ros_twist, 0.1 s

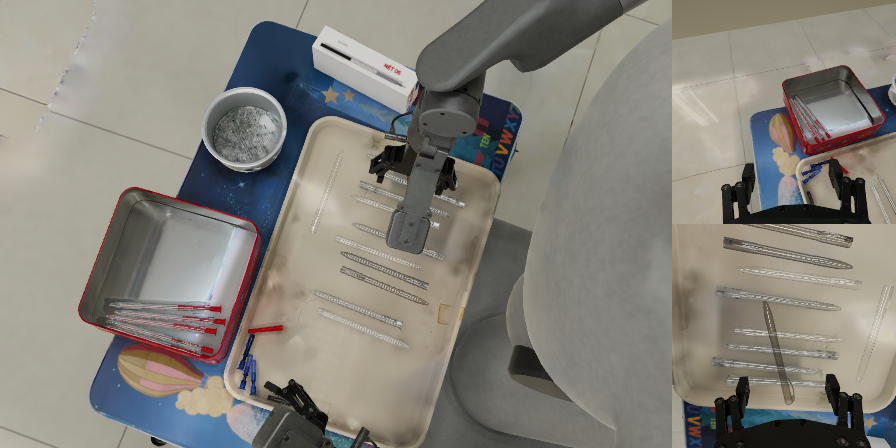R 212 -148 69, 6 8 -99, 98 17 7, 70. L 266 212 233, 82 -14 -55, -18 -98 -2, 70. Camera 182 208 1107, 9 -25 -96, -94 -35 0

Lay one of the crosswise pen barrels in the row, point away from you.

right_twist: {linear: {x: -0.003, y: 0.005, z: -0.013}, angular: {x: -0.07, y: 0.01, z: 0.05}}
right_gripper: {position: 0.070}
left_twist: {linear: {x: 0.000, y: 0.000, z: 0.000}, angular: {x: 0.00, y: 0.00, z: 0.00}}
left_gripper: {position: 0.070}
